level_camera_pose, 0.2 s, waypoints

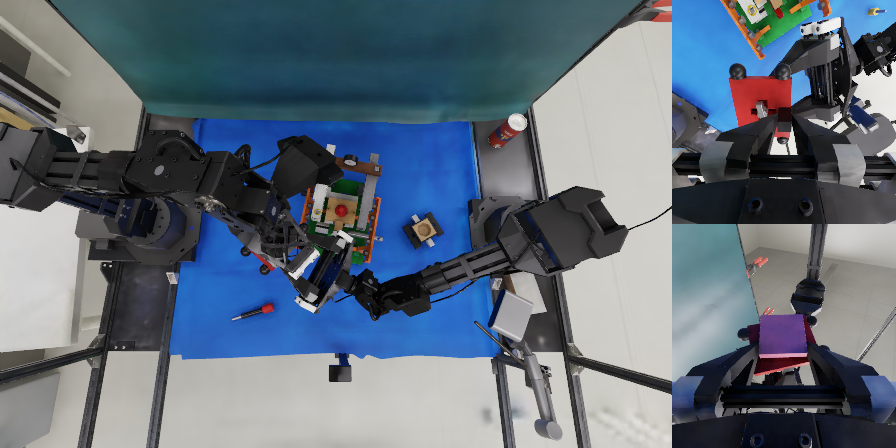R -72 501 61, -83 -34 45, -47 -4 -88, 52. L -75 452 63, 12 99 -12, 74 -17 -65, 15. Camera 801, 2 98 21, 100 -2 0
R482625265417466545453496412052 L481613266512599488574483435015

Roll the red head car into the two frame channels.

R482625265417466545453496412011 L482613267511599488585484449000
